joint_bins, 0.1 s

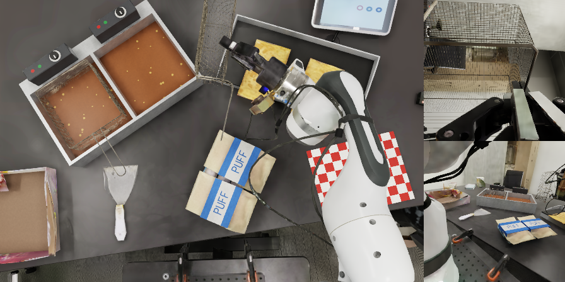R joints -54 58 51 -87 73 122 -49, 793 1 339, 54 83 15, -15 -7 99, 5. Camera 451 -1 1072, 13 5 -99, 1 -100 -5

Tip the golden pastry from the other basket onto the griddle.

131 122 128 126 125 132 127 0
